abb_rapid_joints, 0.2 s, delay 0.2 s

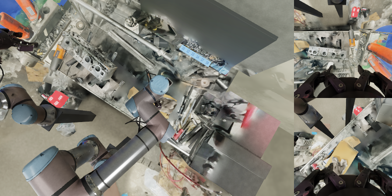R joints 73 -90 105 -102 -91 27, 483 -295 223, -4 -1 -100, 69 72 -4, 87. L joints 72 -127 113 -104 -81 -15, 371 339 421, 51 -1 -86, 1 100 -1, 88. Camera 362 -325 1170, 10 7 -99, 54 -84 0
T_ROB_R: MoveAbsJ [72.9,-90.5,104.7,-101.7,-91.0,27.3], vmax, fine, tool0;
T_ROB_R: g_MoveTo 87.3;
T_ROB_L: MoveAbsJ [72.0,-127.4,112.6,-103.6,-81.4,-15.0], vmax, fine, tool0;
T_ROB_L: g_MoveTo 87.6;

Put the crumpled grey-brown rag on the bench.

T_ROB_R: MoveAbsJ [71.1,-84.5,105.4,-106.5,-91.9,61.0], vmax, fine, tool0;
T_ROB_R: g_MoveTo 87.6;
